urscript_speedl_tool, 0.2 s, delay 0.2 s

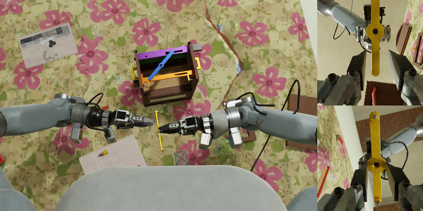R 11 934 167, -99 -2 -15, -1 -99 15, 26. L -29 939 191, 99 -1 -11, -1 99 -15, 29. Camera 1200, 0 97 26, 100 0 0

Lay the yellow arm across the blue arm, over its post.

speedl(in_tool([0.000, 0.000, 0.000, 0.00, 0.00, 0.00]), a=5) # right
rq_move(255) # right
speedl(in_tool([0.001, 0.000, 0.027, 0.00, 0.00, 0.00]), a=5) # left
rq_move(179) # left
